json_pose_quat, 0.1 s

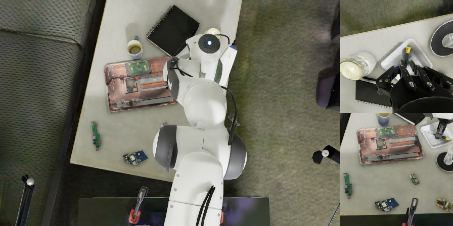R 647 -97 20, 0 0 -100, -93 37 0, 29. Camera 265 20 1470, 15 0 -99, 0 -100 0
{"arm": {"position": [0.647, -0.097, 0.020], "rotation": [0.001, -0.561, 0.828, 0.000], "gripper": 0.029}}

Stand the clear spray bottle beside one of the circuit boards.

{"arm": {"position": [0.646, -0.097, 0.047], "rotation": [0.001, -0.559, 0.829, 0.001], "gripper": 0.032}}
